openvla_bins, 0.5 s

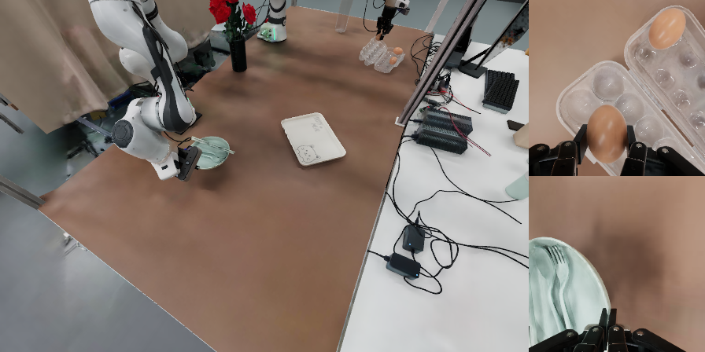R -278 -36 897, 24 21 95, -40 91 -10, 4. L 758 -917 1460, 2 56 83, 23 80 -55, 42. Camera 778, -2 -58 -82

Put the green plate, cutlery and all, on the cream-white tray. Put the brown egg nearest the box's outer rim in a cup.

175 114 136 128 116 113 1 132 141 142 128 128 128 8
